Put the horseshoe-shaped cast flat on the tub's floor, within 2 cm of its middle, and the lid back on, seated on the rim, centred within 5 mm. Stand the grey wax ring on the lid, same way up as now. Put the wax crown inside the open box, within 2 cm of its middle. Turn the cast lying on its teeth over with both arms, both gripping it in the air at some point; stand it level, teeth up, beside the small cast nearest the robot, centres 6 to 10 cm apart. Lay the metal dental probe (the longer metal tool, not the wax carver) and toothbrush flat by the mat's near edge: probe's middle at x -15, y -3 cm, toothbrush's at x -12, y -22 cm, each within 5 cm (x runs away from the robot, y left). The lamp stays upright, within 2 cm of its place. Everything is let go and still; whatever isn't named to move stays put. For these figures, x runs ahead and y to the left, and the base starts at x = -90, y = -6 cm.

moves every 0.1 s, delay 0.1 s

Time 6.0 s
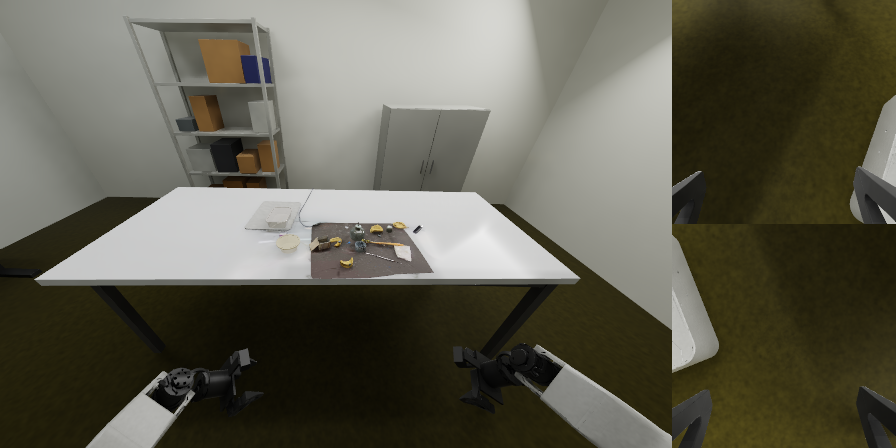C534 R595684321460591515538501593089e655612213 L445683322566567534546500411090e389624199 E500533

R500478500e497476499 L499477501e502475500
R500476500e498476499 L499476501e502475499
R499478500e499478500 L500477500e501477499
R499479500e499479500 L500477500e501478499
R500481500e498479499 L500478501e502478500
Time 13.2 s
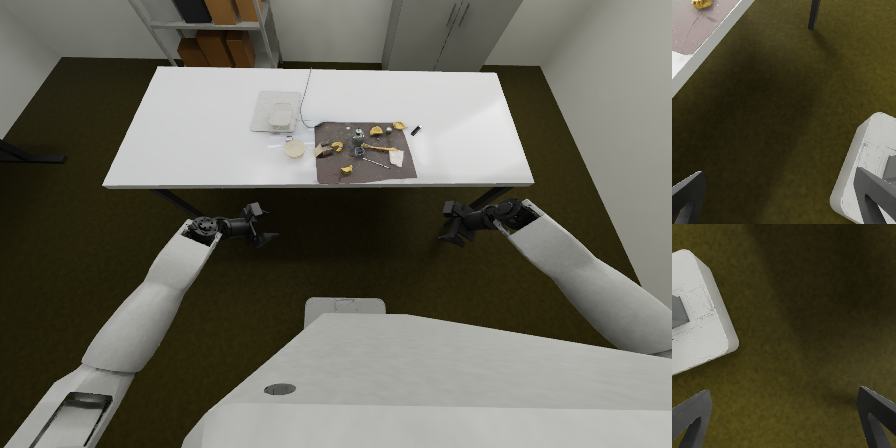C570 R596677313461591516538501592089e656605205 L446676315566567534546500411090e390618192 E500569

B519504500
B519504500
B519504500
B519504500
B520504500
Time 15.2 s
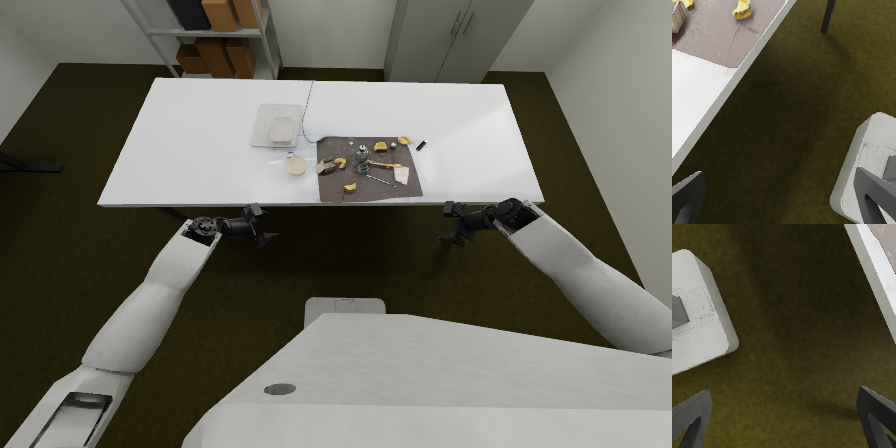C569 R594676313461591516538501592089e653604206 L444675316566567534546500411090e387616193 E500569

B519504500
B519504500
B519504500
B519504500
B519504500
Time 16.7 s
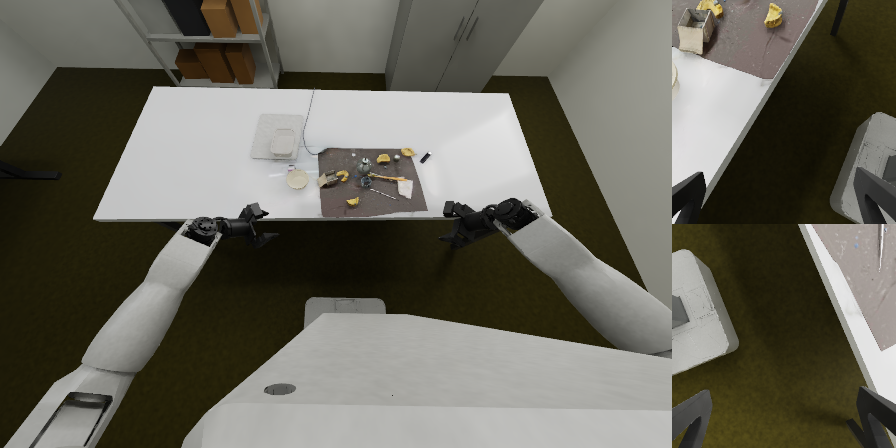C570 R594677312461591516539501592089e653606204 L443676315566567534545500411090e386618192 E500569

B519504500
B520505500
B520505500
B520505500
B519504500
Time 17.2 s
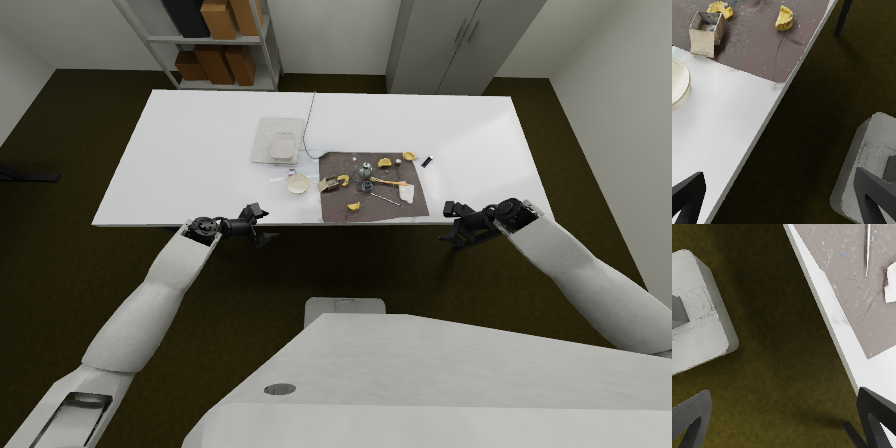C569 R597675317461591516538501592089e657603209 L447674319566567534546500411090e391616196 E500569

B519504500
B519504500
B519504500
B519504500
B519504500
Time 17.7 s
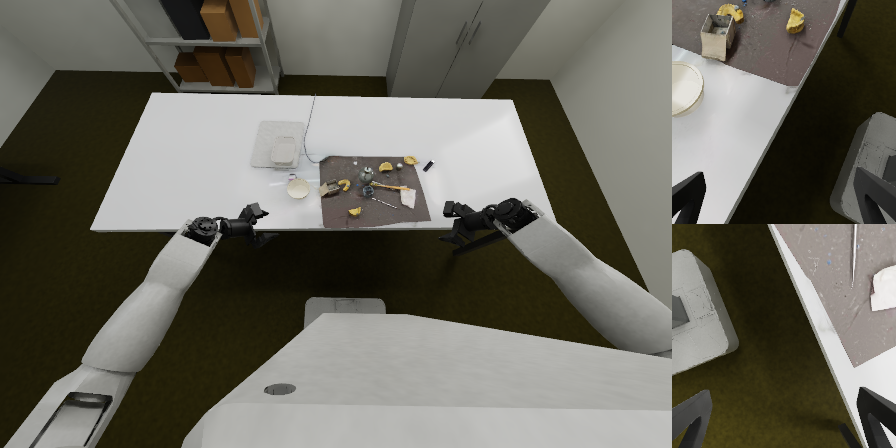C570 R596677312461591515538501593089e656606205 L446676314566567535546500411090e390618190 E500569

B519504500
B519504500
B520504500
B520504500
B520504500
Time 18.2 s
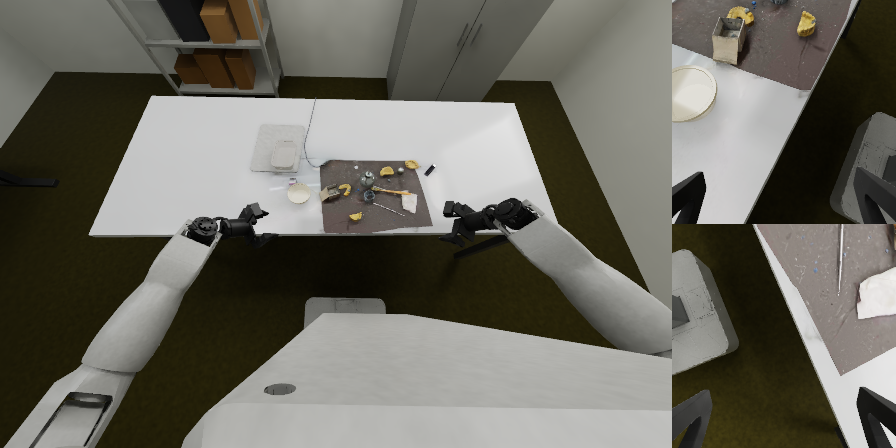C570 R595677313461591515538501593089e655606206 L444677314566567534546500411090e388618191 E500569

B519504500
B519504500
B519504500
B519504500
B519504500
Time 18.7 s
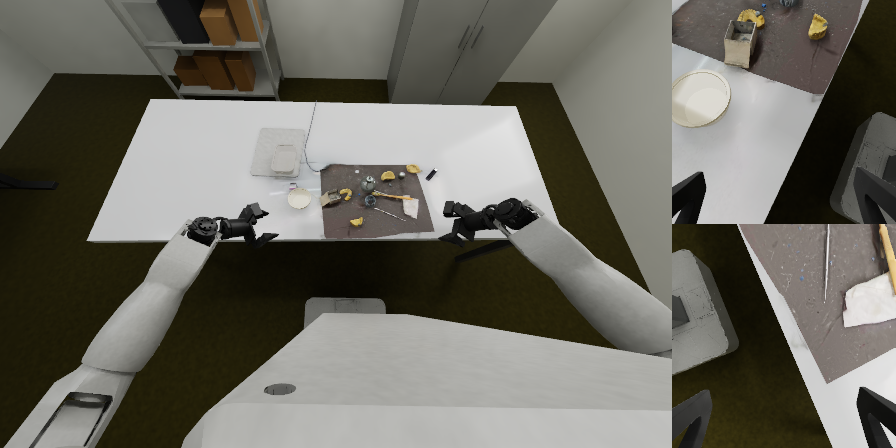C570 R594676312461591516538501592089e653604204 L444675314566567534546500411090e387617191 E500569

B519505500
B519505500
B520505500
B520504500
B520504500
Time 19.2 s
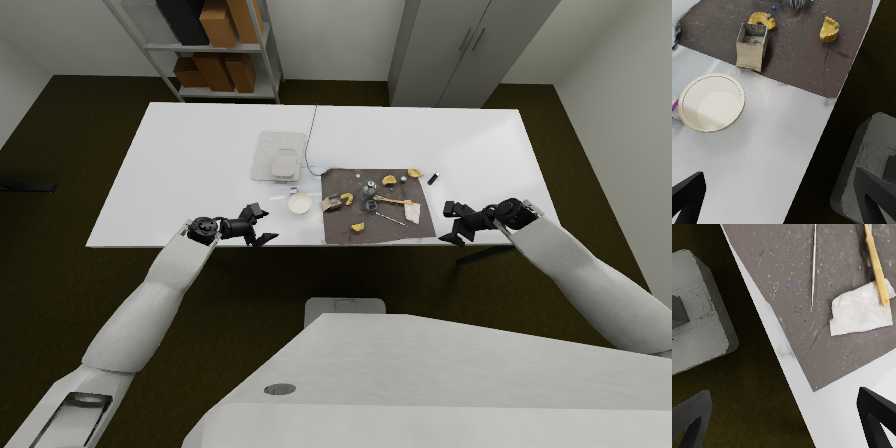C570 R594677311461591516539501592089e653605203 L443676315566567534545500411090e386617192 E500569

B519504500
B519504500
B519504500
B519504500
B519504500
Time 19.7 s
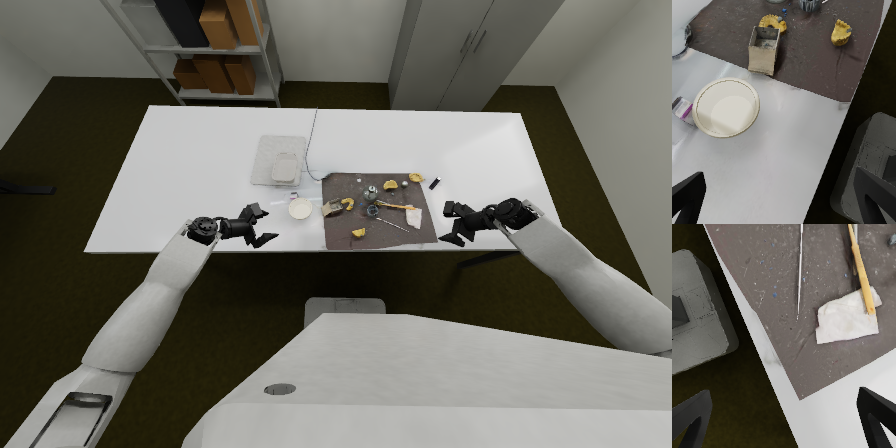C570 R590677310461591516538501592089e650605202 L440676312566567534546500411090e383617189 E500569

B519504500
B519504500
B520504500
B520504500
B520504500
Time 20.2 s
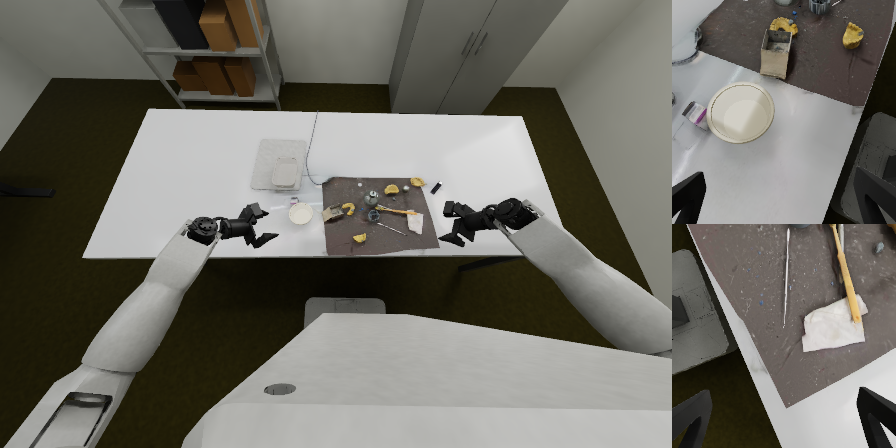C570 R595676314461591516539501592089e654605206 L444676317566567534545500411090e387617194 E500569

B519504500
B519504500
B519504500
B519504500
B519504500
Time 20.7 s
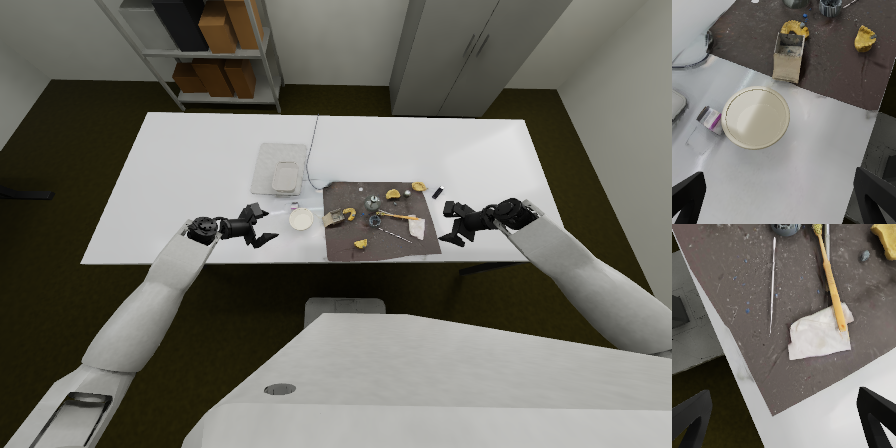C570 R597676313461591516538501592089e657604206 L447675315566567534546500411090e391617192 E500569

B519504500
B520505500
B520505500
B520505500
B519504500
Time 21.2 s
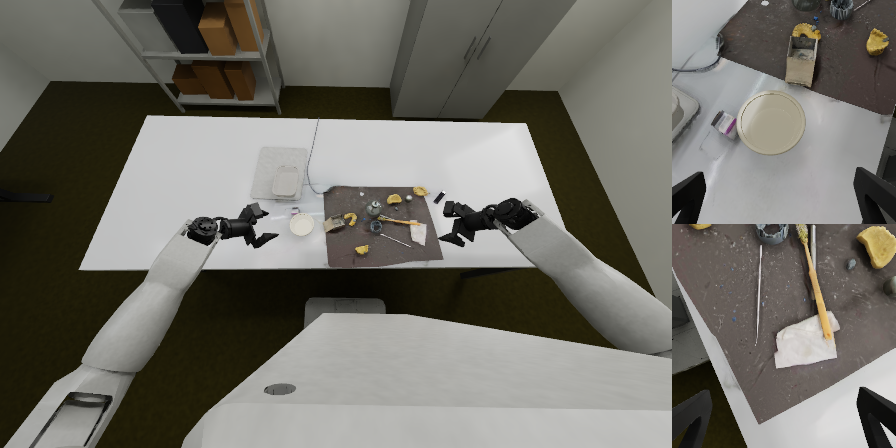C570 R595676313461591516539501592089e654605205 L444675315566567534546500411090e388617192 E500569

B519504500
B519504500
B519504500
B519504500
B519504500
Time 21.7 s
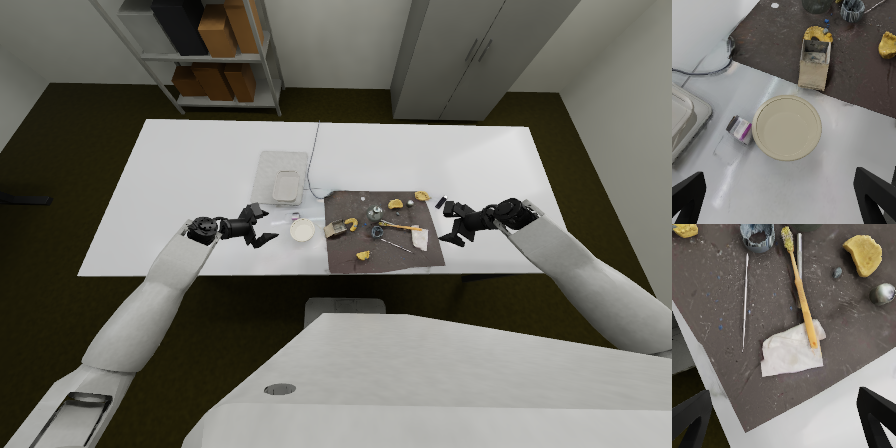C569 R597676314461591516538501592089e656604206 L446675316566567534546500411090e390616193 E500569

B519504500
B520504500
B520504500
B515503500
B510503500
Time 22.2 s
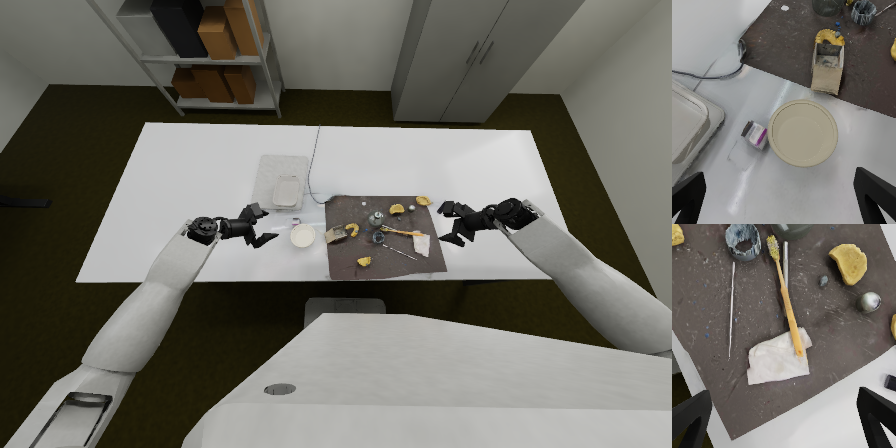C570 R596675312461591516539501592089e655604204 L446675316566567534545500411090e388616193 E500569

B505502500
hold
hold
hold
R486503497505497499495 L502513496502499497500
R473507495509494499495 L504527492503499495500
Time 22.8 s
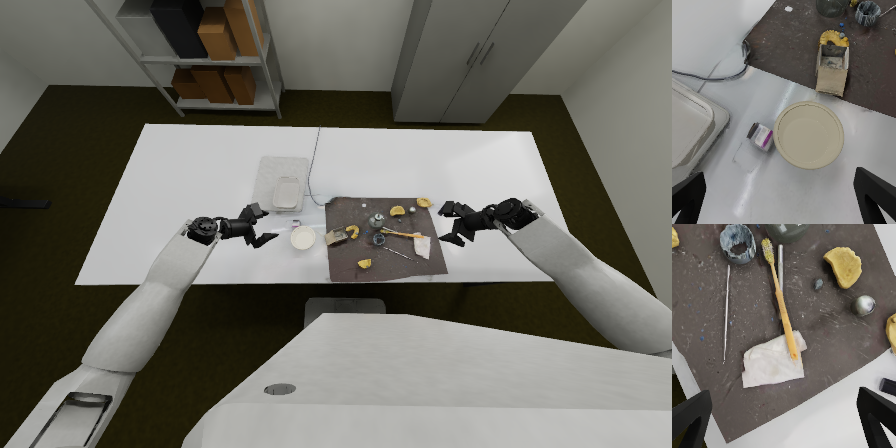C569 R597681314462591517539499592088e656610205 L447680317567566534545501411090e391622193 E500569

R462509490510492500500 L504537488502498493500
R475506491505495501500 L505526489500499496500
R478504494506496500493 L503523492501499496500
R473505496509494499493 L504526493504499495500
R467507494511493499500 L502535491503498494500
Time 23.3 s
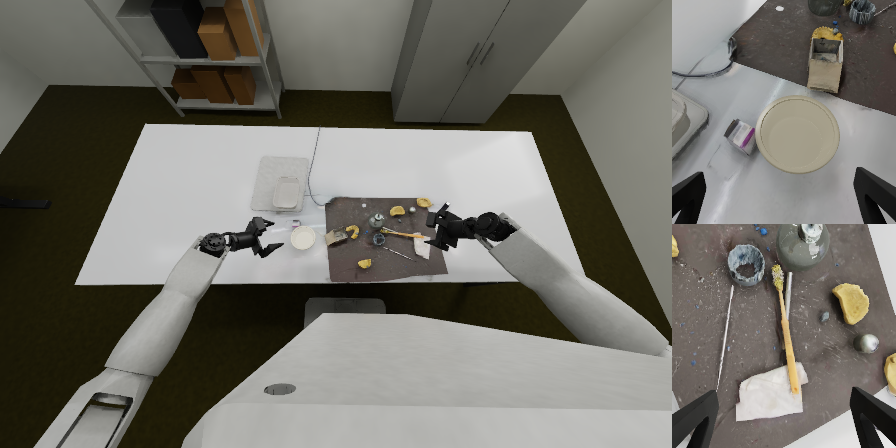C569 R585685312461588527529484594079e652614202 L449694312572558538546500411090e397626190 E500569

R474504492505495501500 L504522493501499496500
R477504494506496500494 L505521493501499495500
R474504497510494499494 L504524495504499494500
R466506495511492499500 L502535492503498494500
R474504493505495501500 L505522493501499496500
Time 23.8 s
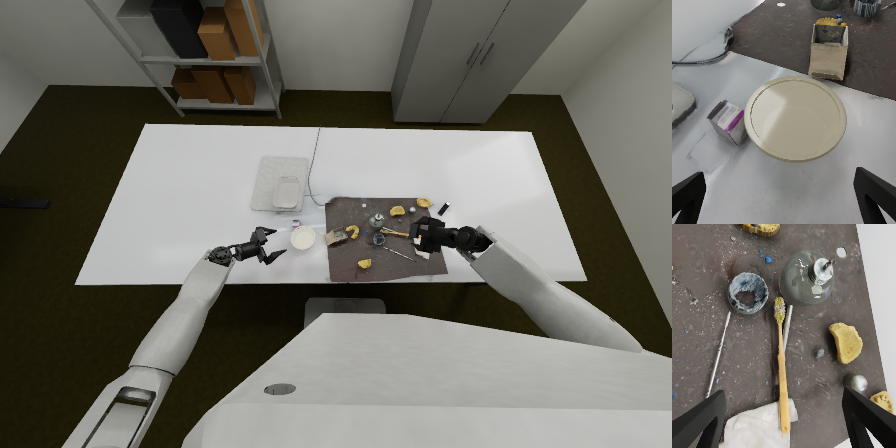C569 R572689310460584536518469593071e649618200 L449708309576549542548501412090e404631189 E500569

R476503496506496500493 L509518497500499497500
R473502499511494499493 L509517502502500497500
R466505495511493499500 L507522504502499497500
R462507491510493500494 L512521504
R463507494511493500494 L516518506
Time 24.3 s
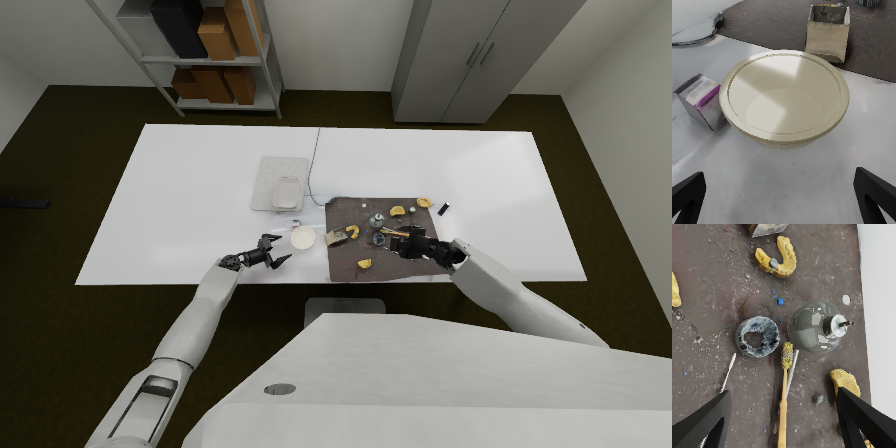C569 R557693307457579544507454589063e643623199 L452720307578544544549500413090e410636191 E500569

R466506496511493500500 L515515510
R467507496510493500493 L508506509
R466507495511493499493 L503500506
R466507496511493499500 L500498502
R465507495510493500494 L499498501
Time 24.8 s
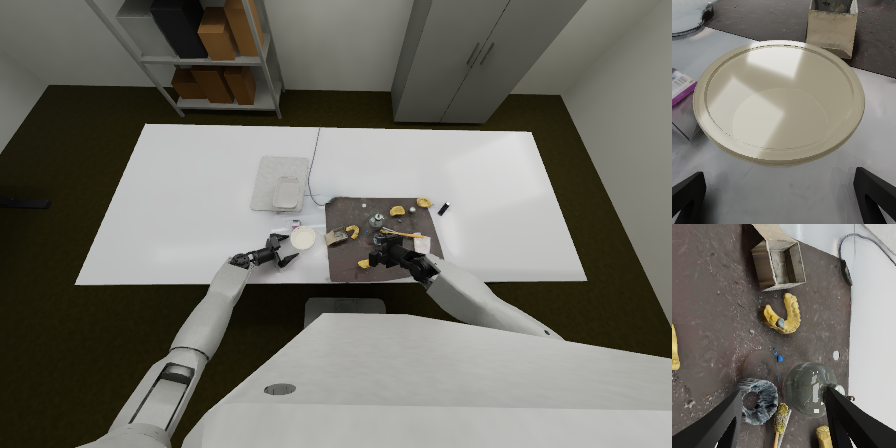C569 R539697304452570553495437578051e636629198 L457725309579543544549499413090e415640195 E500569

R466507496510493499494
R467507496511493499500
R466507496511493500494
R466508496511493499494
R466507496510493499500
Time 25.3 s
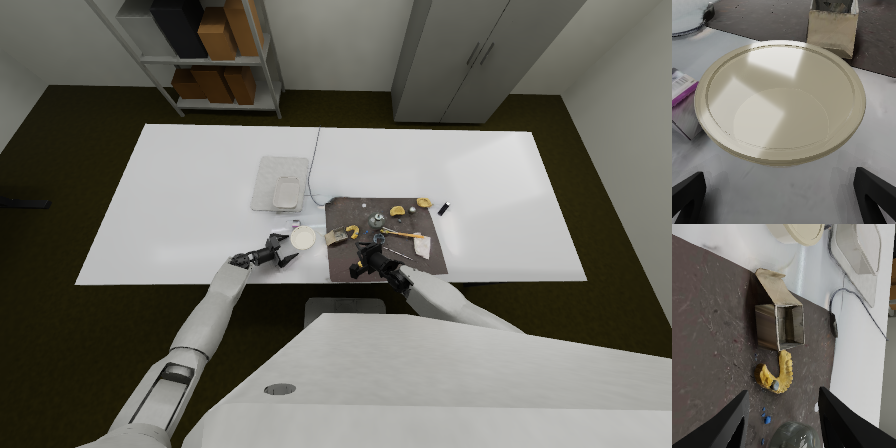C569 R522702301446560559484424563041e627635199 L457725310579544544549500413090e415640195 E500569

R465506496510493499493
R465506497511493499493
R466507496511493500500
R466508497511493500494
R466509497511493499494
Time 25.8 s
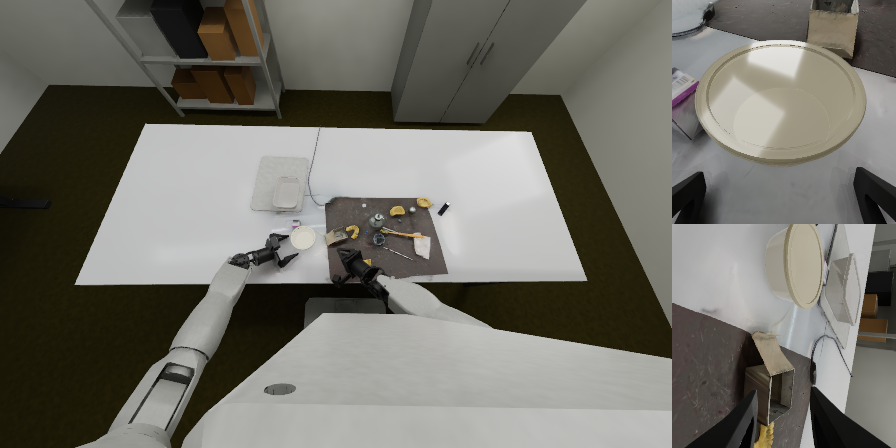C569 R504707298439549562475414544031e618641202 L457725310579544544549500413090e415640195 E500569

R467508498510493499500
R469507504507495499500
R475507509505497500500
R479505510504499500500
R488503507
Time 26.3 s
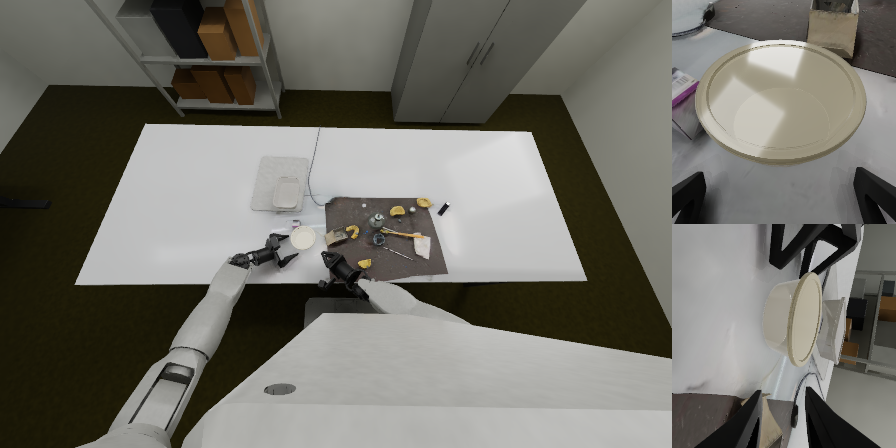C569 R490712298434542562470409529026e608646207 L457725310579544544549500413090e415640195 E500569

R491503507
R492504506
R493504507
R493500507
R494501506
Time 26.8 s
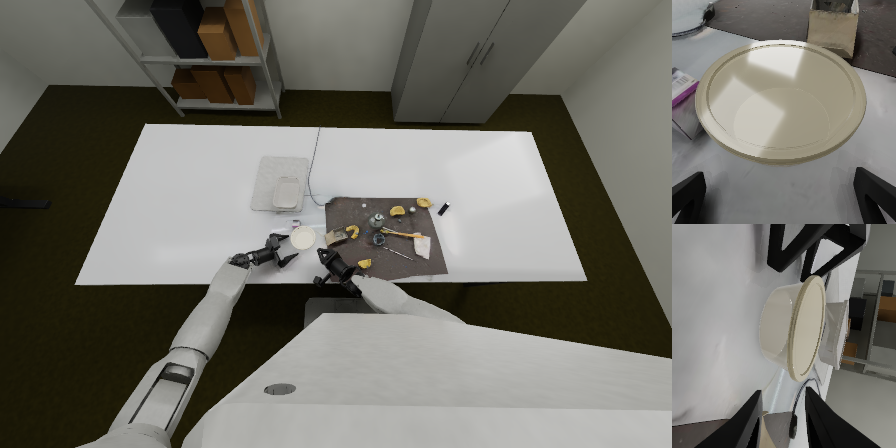C569 R486715301434542563469409529026e602648209 L457725310579544544549500413090e415640195 E500569

R494502505
R494502504
R493501504
R495499503
R498499501
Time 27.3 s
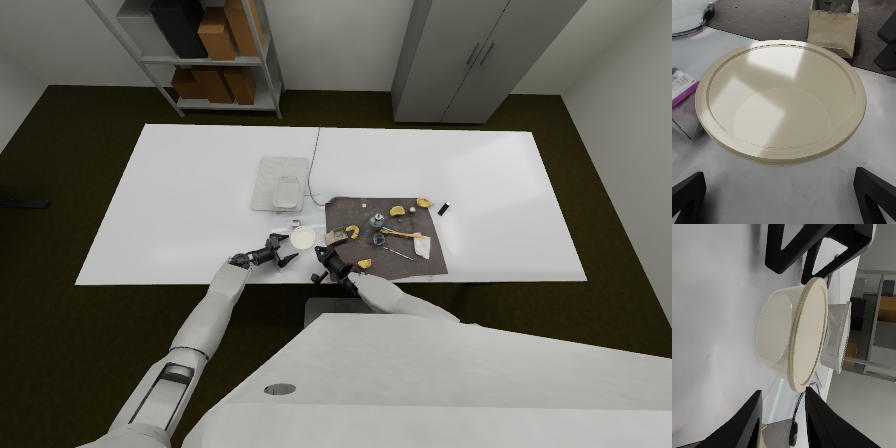C569 R483716304434542563469409529026e599649211 L457725310578544544549500413090e415640195 E500569

hold
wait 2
R497499501 L504499502
R494499503 L508499504
R491499505 L510499505
R490498506 L511500504
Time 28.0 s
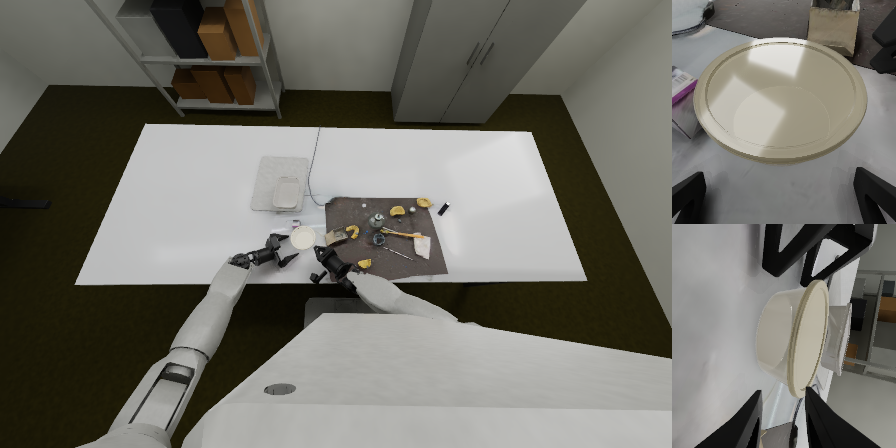C569 R482717304434542563469409529026e598649212 L458725310578544544549500413090e416640196 E500569

R493498503 L508499504
R495498503 L506499504
R495499503500499500500 L507499503
R495499503 L507499502
R495498504 L505499501
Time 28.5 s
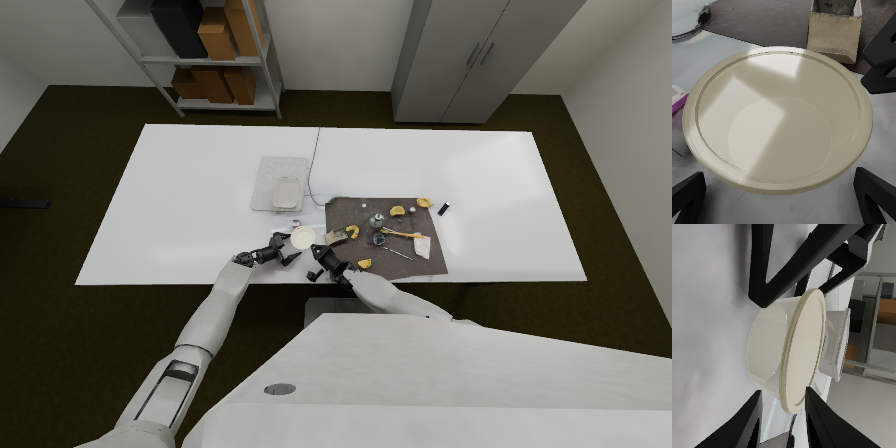C569 R479717306434541562470409528026e595650213 L461725311578544544549500413090e417641197 E500569

R496498504 L503499501
R496499503
R496499503 L502499500
R497499502500500500493
R498498501500500500493
